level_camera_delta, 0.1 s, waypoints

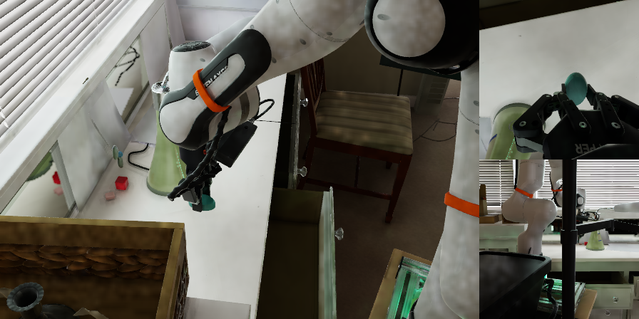R -82 682 720, 1 100 -9, -36 -8 -93, 40. Camera 766, 0 62 78, 100 0 0

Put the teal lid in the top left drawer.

R536490505501502503461
